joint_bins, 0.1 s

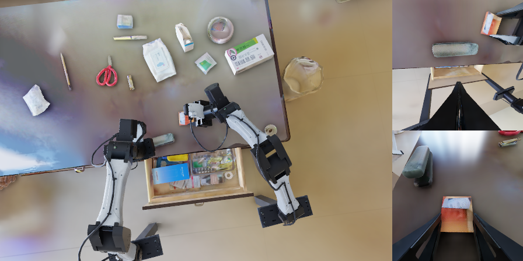R joints 19 137 97 -22 -43 -51, 468 -33 14, 11 75 -65, 99 -16 -1, 57. L joints -17 113 98 -70 17 -18, 362 145 127, -2 -30 -95, 0 -95 30, 0. Camera 248 -3 1233, 13 -3 -99, -25 -97 0

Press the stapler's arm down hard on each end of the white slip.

128 128 128 128 128 127 137 128 128 128 128 128 128 0
